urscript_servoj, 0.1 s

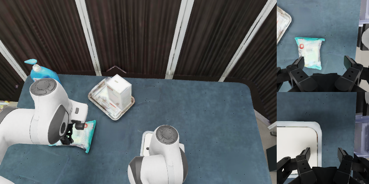R joints 4 -38 32 -169 28 130 59, 248 -89 180, -6 2 -100, -100 6 6, 60. L joints 0 -40 1 -154 1 112 45, 325 258 312, -3 0 -100, -100 -1 3, 85. Camera 57 -13 1129, 49 2 -87, 6 -100 1
servoj([0.0758, -0.6562, 0.5543, -2.9510, 0.4903, 2.2638, 1.0383]) # right
rq_move(76) # right
servoj([0.0030, -0.7020, 0.0178, -2.6806, 0.0163, 1.9473, 0.7926]) # left
rq_move(0) # left

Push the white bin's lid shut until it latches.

servoj([0.0599, -0.6081, 0.5936, -2.9532, 0.5044, 2.3192, 1.0637]) # right
